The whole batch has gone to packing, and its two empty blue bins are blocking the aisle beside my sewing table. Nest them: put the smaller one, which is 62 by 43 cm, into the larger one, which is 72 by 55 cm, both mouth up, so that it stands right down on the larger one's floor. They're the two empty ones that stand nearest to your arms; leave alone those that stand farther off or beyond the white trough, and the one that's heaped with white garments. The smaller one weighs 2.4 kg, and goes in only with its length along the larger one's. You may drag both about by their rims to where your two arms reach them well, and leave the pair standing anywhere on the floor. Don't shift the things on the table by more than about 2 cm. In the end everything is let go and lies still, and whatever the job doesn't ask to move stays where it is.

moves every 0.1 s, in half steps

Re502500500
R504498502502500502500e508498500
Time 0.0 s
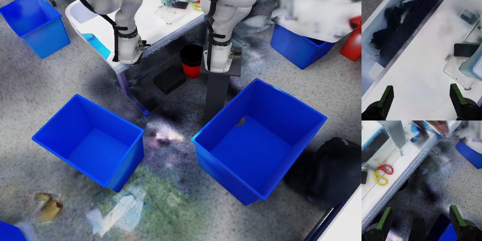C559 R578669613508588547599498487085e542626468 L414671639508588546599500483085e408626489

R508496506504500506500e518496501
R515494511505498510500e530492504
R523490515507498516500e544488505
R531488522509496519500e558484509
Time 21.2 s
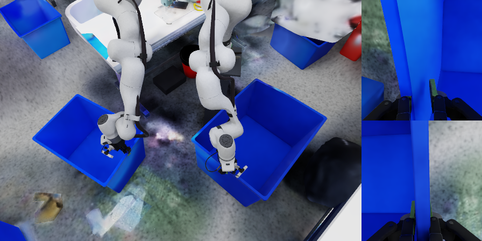C559 R560847368514599490432503427013e530702452 L403855403518597485417523550025e432705474

R546456469494490504490 L526466570498484496490e544438497
R556444463494488506490 L531458588500482496490e554426497
R560436460492486506490e517468489 L536456600500478494490
R560434460492486508490e515466489 L538452608502476494490
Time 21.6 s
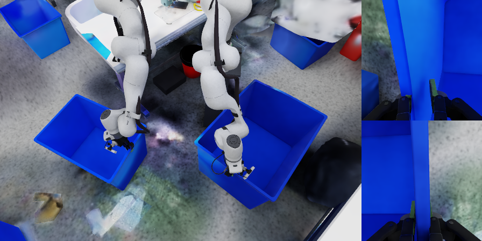C559 R567841363513598488436499424013e534700451 L407854408520596483415526546025e437701475

R554434461492486508490 L535452612502476494490
R546436461492488508490 L535452614504476494490e558424509
R543436458492486508490 L537456618504474494490e561430514
R543432452491486510490 L539458621504474494490
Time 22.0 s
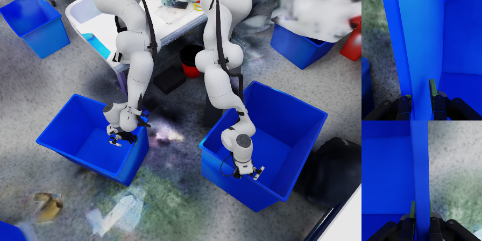C559 R577833357512598485441495419013e538697449 L413851420523596484411527537025e445695476

R539428448489486509490 L539462621504474496490
R537426444489486509490e516476493 L537462620504474496490
R535426442489486509490e514478495 L537462618504474496490e560448528
R532426440489486509490 L539464619504474496490e562452530
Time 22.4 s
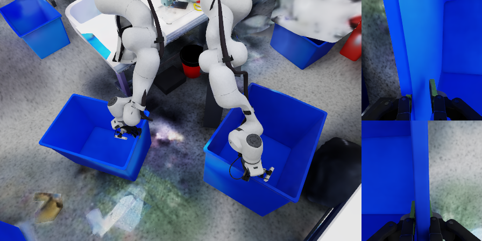C559 R584826351510598482446491416013e542695448 L418850430524596486409527530024e452692479

R528426440487486509490 L541468619504474496490
R528426440487486509490 L541470617506474496490
R526420439487486509490 L541476613506476498490
R524416439485486511490 L544482609506476498490e562474544
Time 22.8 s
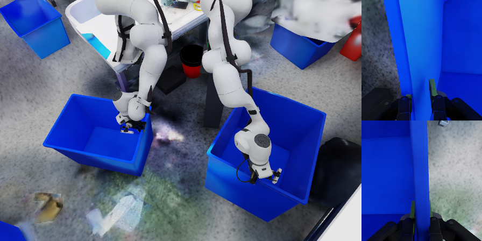C559 R589818344509597478450485414013e545693448 L425850441525596489406527522024e460691484

R514414437485486511490 L548490607506476500490e563482548
R506410432485486511490 L550498605506478502490
R488414427485490511490 L549506593506480502490
R474418424485492511490 L543514583506482504490
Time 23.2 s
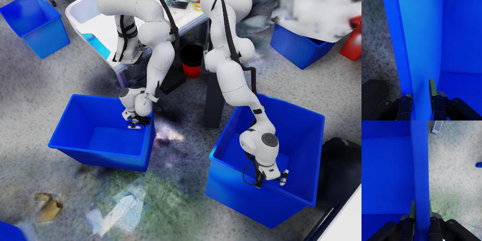C559 R592809336507596473454479413013e549691447 L432852451524597491404525515024e468692490

R460428430485494509490 L532516566504486504490e541512545
R454436435487496509490 L525516554504488506490e536516542
R457446449490498507490 L518516541504492506490
R460454460492498508490 L512514533504494504490
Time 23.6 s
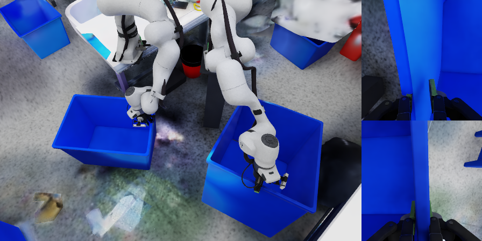C559 R587801328504595468454474415013e549690447 L438857457521597493403522511023e473695496

R472464470494496506490 L504508526504494504490
R479470479496496506490 L499500522504496502490e509500511
R485474481496494506490 L495496522
R487474483496494506490 L495496522
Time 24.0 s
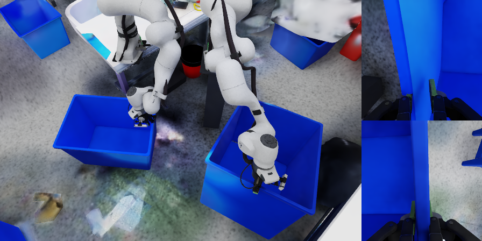C559 R585800326503595468454473415013e549690447 L439858457520598493403521510023e474697498

R489474483496494506490 L495496522
R489474483496494506490 L495496522
R489476485496494506490 L495496522
R491478487496496504490 L495496522
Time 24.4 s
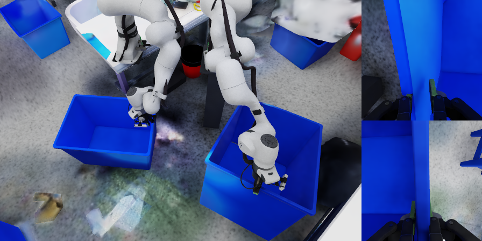C559 R585798325503594467455472415013e549690447 L439858458520598493403521510023e474697498

R490486491 L495496522
R492494498 L495496520
R496502502 L493496516
R500506506 L491496510
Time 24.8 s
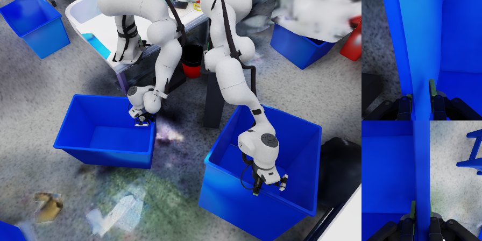C559 R584796323502594466456470415013e548689447 L439858460520598494402520509023e475697499

R502508506 L492496506
R502508506 L492496502
R504508506 L492496500
R504508506 L492496500
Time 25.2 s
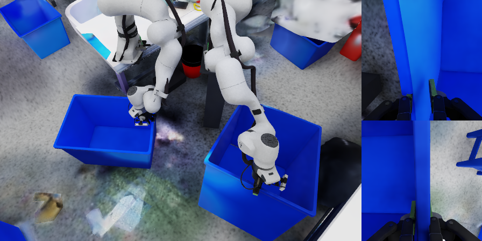C559 R584796323502594466456470415013e548689447 L439857460520598494402520509023e475697499

R502508506 L494496500
R502508506 L494496500
R504508506 L494496500
R504508506 L494498498
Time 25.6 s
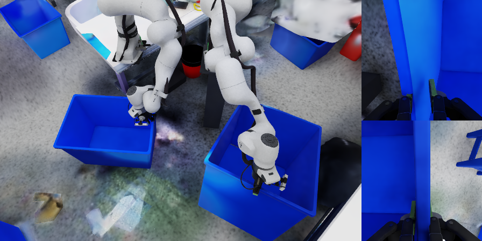C559 R584796323502594466456470415013e548689447 L438857460520598495403521509023e475696499

R502508506 L494498498
R502508506 L496500498
R502508506 L496500498
R502508506 L496502498
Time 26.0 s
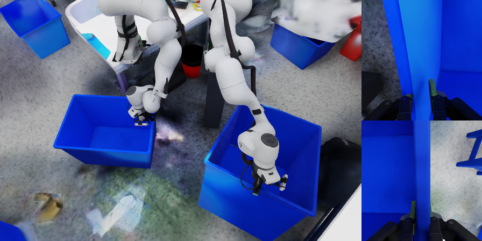C559 R584796323502594465457470415013e548689447 L438857460520598495403521509023e475696499

R502508506 L498502498
R502508506
R502508506
R502508506
R502508506
R504508506
R504508506
R502506506 L498498500500500502540
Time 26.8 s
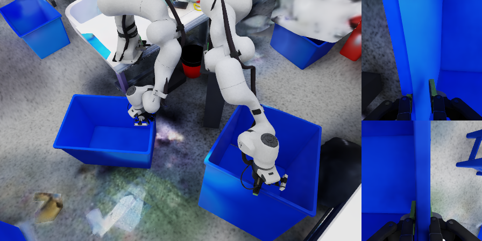C559 R584796323502594465457469415013e548689447 L438857460521598495403521509023e475696498

R500506506 L496494500500500502540
R498504504 L494486500500500502540
R496504504 L496478500500498502532
R490502501500502500490 L496456502500496500524e521468517
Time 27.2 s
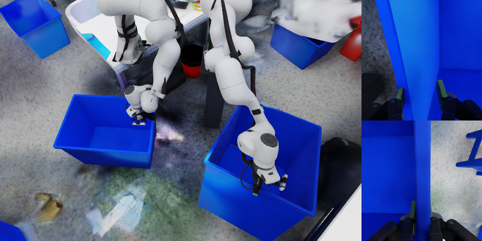C559 R583796323502594465457469415013e548689447 L436854460520598495403521512052e474693497

R486498501 L492434504498492500516e527454524
R474494496500506502490 L470406506498492500508
R462488492498508502490 L447386509500490502500
R439482486498512502490 L423386511500490504500
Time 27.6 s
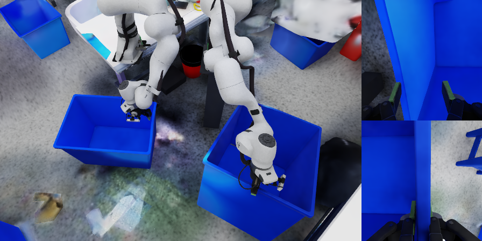C559 R581797323502594465456470416013e546689447 L427842460519598494403520513064e474685496

R417476483496516504490 L405392510500490504500
R387474479496522504490 L391412510497490510500
R365470476496528504490e450486505 L381432505497490514500
R345470477496532504490e444486507 L376452501497490514500
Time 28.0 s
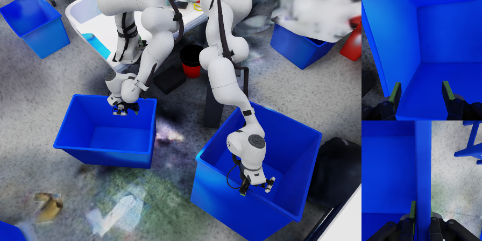C559 R569798323500594466450470419013e542688447 L410830463514599494402515513064e473678494

R333468478496534504490 L372468494497490514500
R329466484498534504490 L364480488495490512500
R329462486498534504490 L357488486495488514500
R332462494496536504490 L351496485497488514500
